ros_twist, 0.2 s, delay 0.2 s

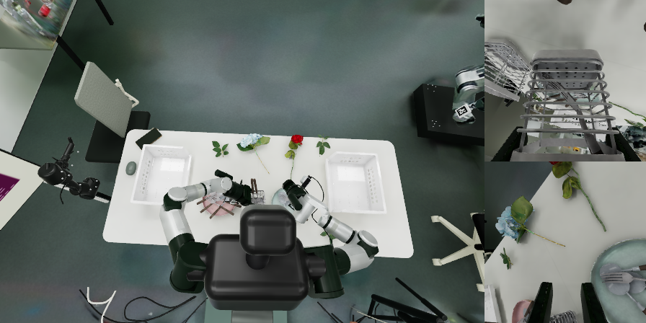R 368 -202 204, 63 12 -76, -51 -67 -54, 26. L 312 -12 138, -14 -72 -68, 96 6 -26, 78. Camera 49 44 1434, 35 0 -94, 1 -100 0

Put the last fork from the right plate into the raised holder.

right_twist: {linear: {x: -0.110, y: -0.158, z: -0.113}, angular: {x: 0.38, y: 0.69, z: -1.41}}
right_gripper: {position: 0.026}
left_twist: {linear: {x: 0.000, y: 0.000, z: 0.000}, angular: {x: 0.00, y: 0.00, z: 0.00}}
left_gripper: {position: 0.036}
